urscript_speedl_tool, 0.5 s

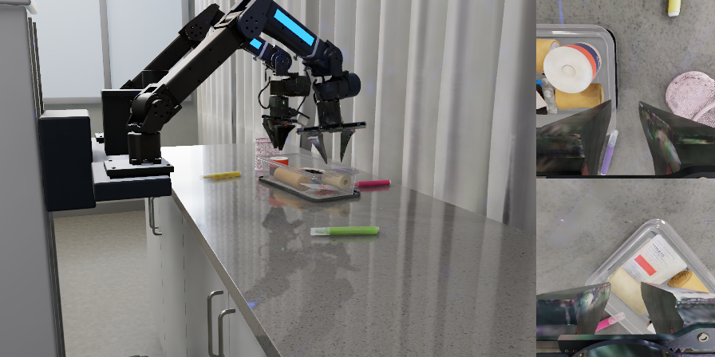R 163 212 1259, 13 99 -3, -95 13 29, 36. L 29 214 1519, -1 100 0, -47 -1 88, 30. Camera 311, 0 20 98, 100 0 0

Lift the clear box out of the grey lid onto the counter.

speedl(in_tool([0.033, -0.018, 0.005, -0.10, 0.04, 0.66]), a=5) # right
rq_move(151) # right
speedl(in_tool([0.000, 0.000, 0.000, 0.00, 0.00, 0.00]), a=5) # left
rq_move(167) # left
